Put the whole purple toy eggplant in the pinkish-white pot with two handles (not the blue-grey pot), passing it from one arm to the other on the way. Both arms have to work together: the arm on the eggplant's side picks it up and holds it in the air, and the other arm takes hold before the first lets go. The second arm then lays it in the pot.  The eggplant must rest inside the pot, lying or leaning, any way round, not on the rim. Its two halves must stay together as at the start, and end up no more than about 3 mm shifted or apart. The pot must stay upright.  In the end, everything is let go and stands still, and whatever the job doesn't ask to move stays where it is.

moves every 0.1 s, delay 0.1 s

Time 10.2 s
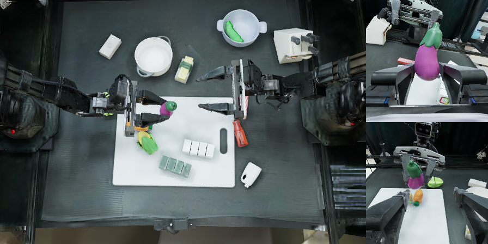C576 R502717324400505496496499600061 L486726315600508498501520598032

L514495512502496492490
L514495512502497492490
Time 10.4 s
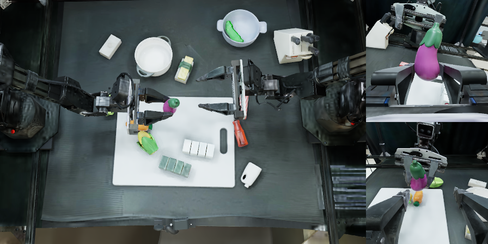C576 R502717324400505496496499600061 L488726317600504500499520598032

L511496510501497493490
L510495509501497494490
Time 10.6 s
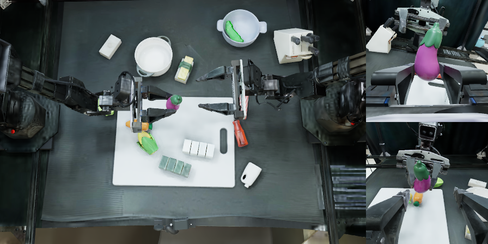C576 R502717324400505496496499600061 L490726319600501502498519598032

L508496506501498495490
L508496507501498495490
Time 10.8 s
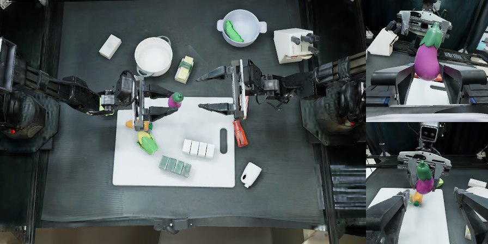C576 R502717324400505496496499600061 L491725320600498503498519598032

L508496508502498495490
L508497507502498496490
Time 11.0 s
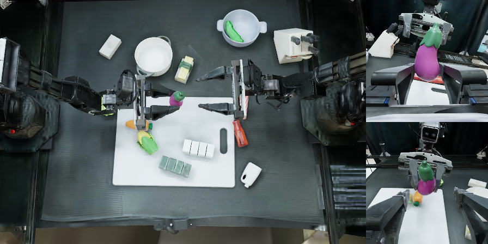C576 R502717324400505496496499600061 L492725321600496504497519598032

L505497505501499497490
L503497502
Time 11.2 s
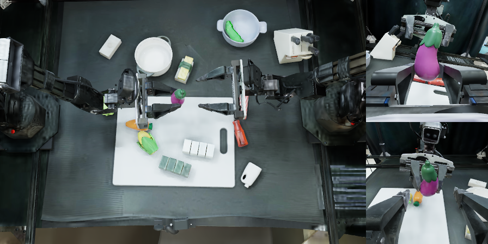C576 R502717324400505496496499600061 L493725322600494505496518598032

L503497501
L503497500
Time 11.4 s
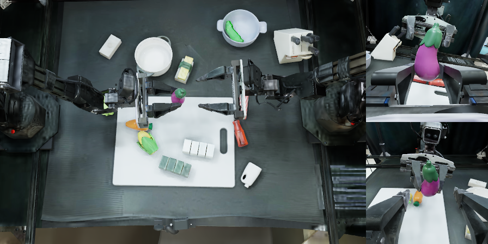C576 R502717324400505496496499600061 L493725323600494505496518598032

L502498500
L502498500
L502497500
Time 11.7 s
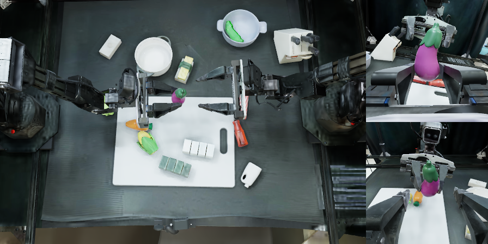C576 R502717324400505496496499600061 L494725323600493505496518598032

hold
hold
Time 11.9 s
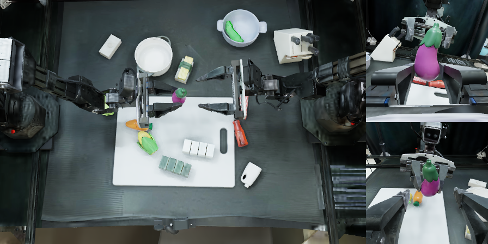C576 R502717324400505496496499600061 L494724323600493505496518598032

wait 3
R492501500500501498500
R484500501500501497500
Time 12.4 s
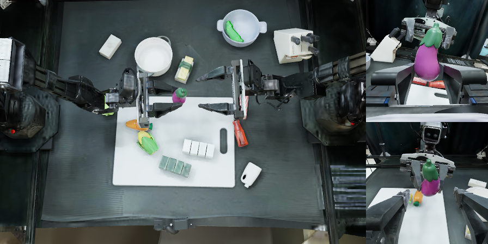C576 R502718324400505496496499600061 L494724323600493505496518598032

R475500500500501497500
R471502500500501496500
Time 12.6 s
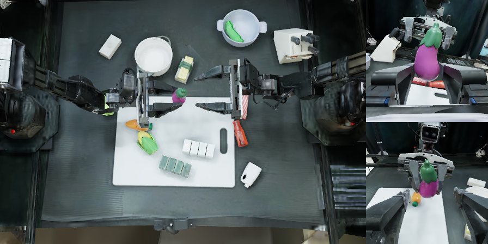C576 R500718325400507498498499600061 L494724323600493505496517598032

R474502500
R478501499
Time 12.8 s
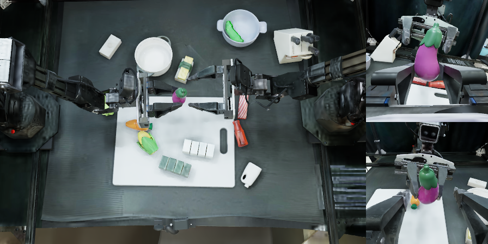C576 R495718325400509498498499600061 L494724323600493505496517598032

R483500499
R487500499
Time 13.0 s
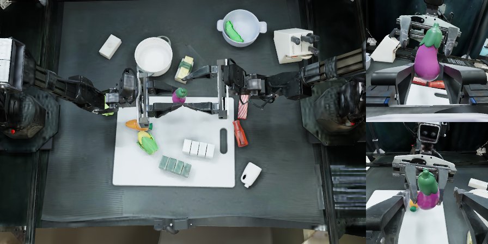C576 R492718325400510499499499600061 L494724323600493505496517598032

R491500498
R494499498
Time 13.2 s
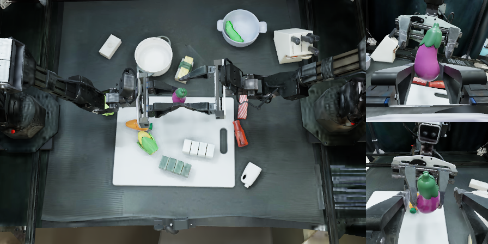C576 R491718325401510499499499600061 L494724323600493505496517598032

R496499498500499501481
R496499498500499501481
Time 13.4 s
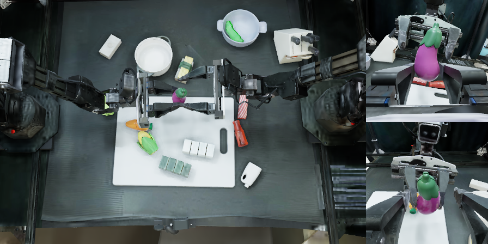C576 R490719325401510499499499600061 L494724323600493505496517598032

R496499499501500501490
R497498499
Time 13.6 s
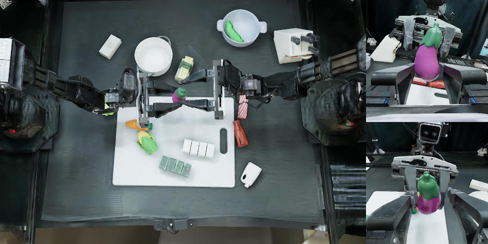C576 R490719324400510498498499600043 L494724323600493505496517598032

R498499499
R499499499
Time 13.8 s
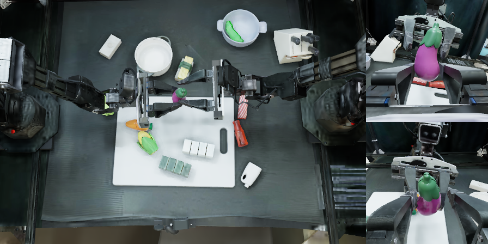C576 R490719324400509499499499600042 L494724323600493505496517598032

R499499500500500500473
R499500500500500500473
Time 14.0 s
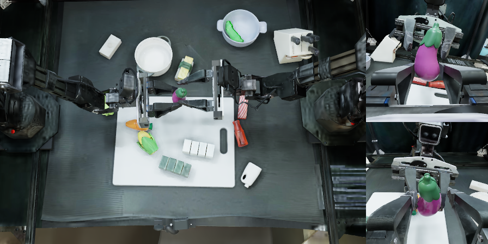C576 R490718324400509498498499600037 L494724323600493505496517598032

R500500501500500500485
R500500501500500500486
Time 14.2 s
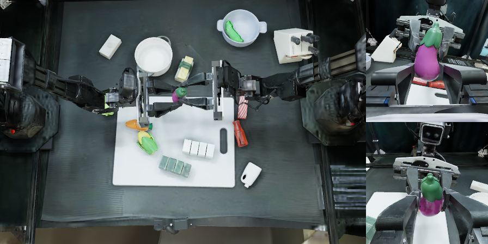C576 R490718324400509498498498600030 L494724323600493505496517598032

R500500501500500500487
R500500501500500500487
L500500500500499500518
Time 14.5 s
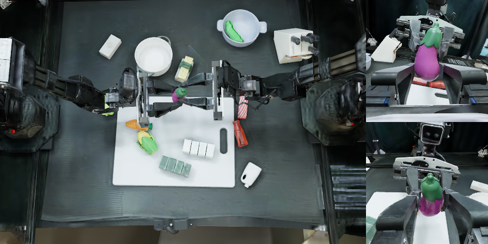C576 R490718324400509498498498600029 L494724323600493505496517598032

L500500500500500500518
L500500500500500500512
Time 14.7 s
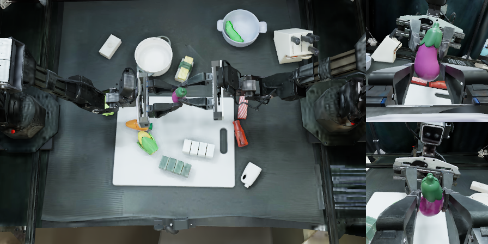C576 R490718324400509498498498600029 L494724323600493506496517598041

hold
hold
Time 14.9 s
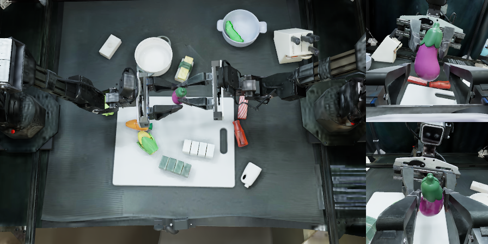C576 R490718324400509498498498600029 L494724323600493506496517598048

hold
hold
R506500501500501499490 L493500499500500500513
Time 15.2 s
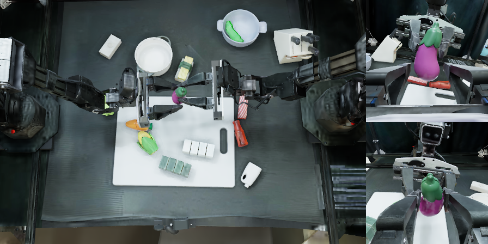C576 R490718324400509498498498600029 L494724323600493506496517598048

R513500502500501497490 L487499500500500500513
R515503508500503492490 L477500499500500500507
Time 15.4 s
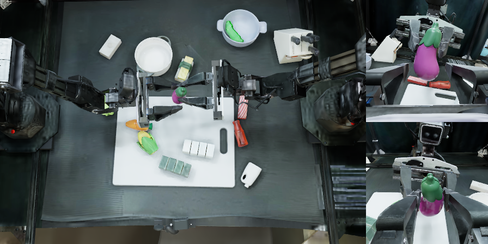C576 R490718324400510498498498600029 L493724323600493506496517598057

R515506515501505488490 L471497499
R507510522501506484490 L470496499
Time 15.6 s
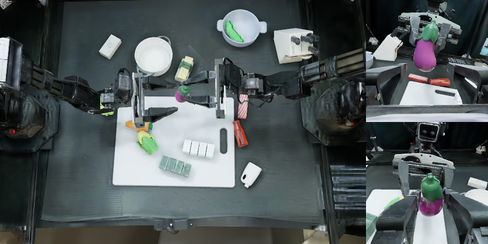C576 R492718326401514500500498600029 L490724323600493506496517598060

R499512527500507481490 L471496498
R491510528500507480490 L477497498
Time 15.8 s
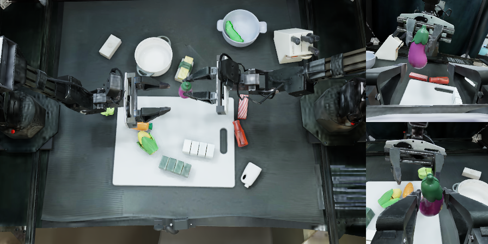C576 R493721330403525504504498600029 L485724323600492506496517598060

R488508527500506480490 L481499499
R486507525499506480490 L488500499
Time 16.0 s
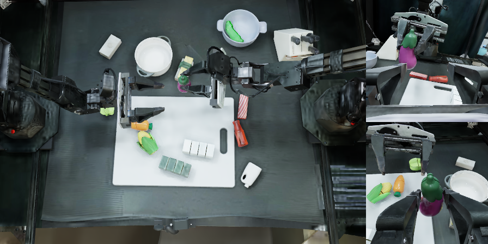C576 R491723335407537509508497600029 L481723322600492506496517598060

R485510524498506480490 L493501499
R484511523497505479490 L496500499
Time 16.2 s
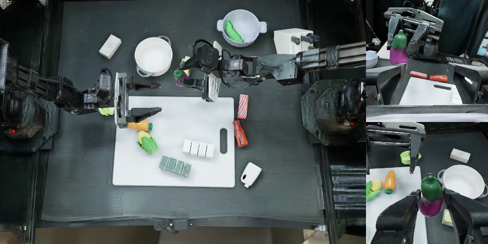C576 R488724339413548512511495599029 L480723322600492506496517598060

R484510523496505479490 L496500499
R484510524496504479490 L496500499
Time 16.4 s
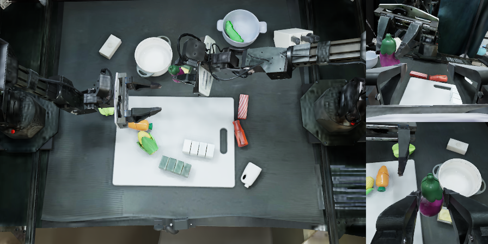C576 R485727343420559514514496599029 L480723322600492506496517598060

R484510523496504480490 L496500499
R484510523495504480490 L498501499
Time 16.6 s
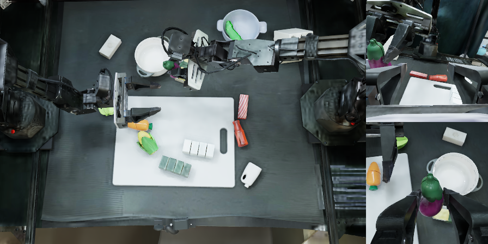C576 R483729348429569515516496599029 L480723322600492506496517598060

R484509522495503480490
R484509523494503480490
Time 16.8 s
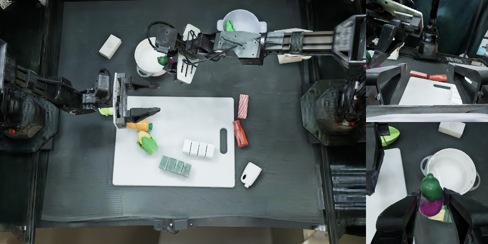C576 R480731352439578515519496598029 L479723322600492506496517598060

R484508523494502480490
R485508521494502482490
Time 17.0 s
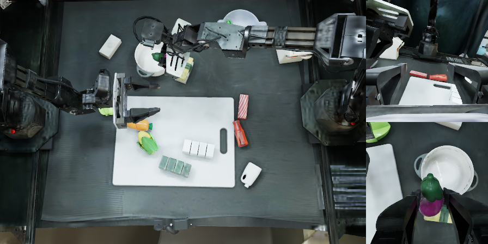C576 R477734355450586513520497598029 L479723322600492506496517598060

R487506519495501484490
R489504515495501488490
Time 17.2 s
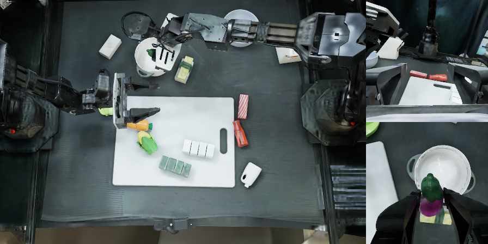C576 R474736359461591511522497598029 L479723322600492506496517598060

R492502512496500491490
R494500510497500493490
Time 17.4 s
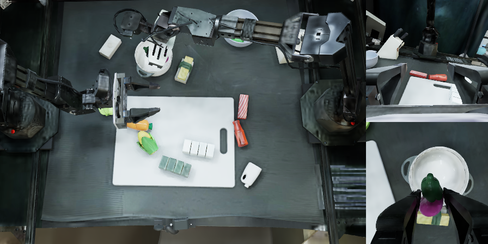C576 R472739362468594509523498597029 L479723322600492506496517598060

R495498508498499494490
R496497506498499496490
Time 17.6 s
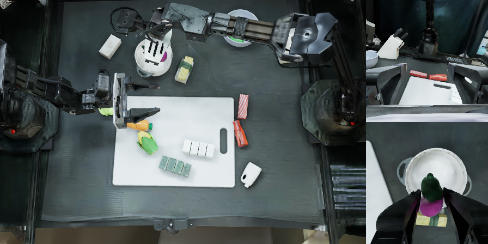C576 R471740364473596507523499597029 L479723322600492506496517598060

R497497505498499496490
R497497505498500497490
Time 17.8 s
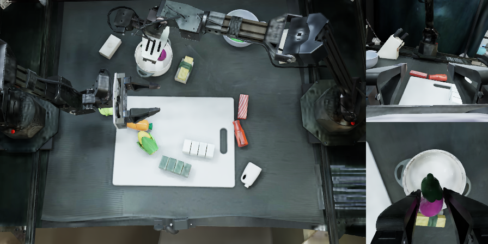C576 R470741365476597506523499597029 L479723322600492506496517598060

R497496506499500497490
R497495505499499498490
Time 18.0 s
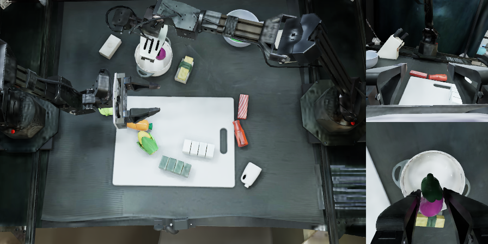C576 R470742366479598505524500597029 L479723322600492506496517598060

R498493503
R499492501
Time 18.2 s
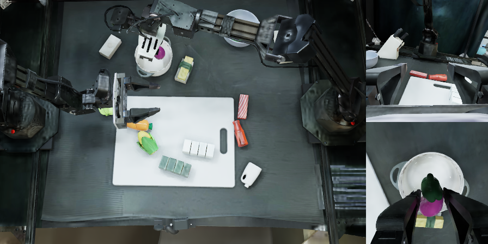C576 R469743367481598504524500597029 L479723322600492506496517598060

R500490500
R500491499
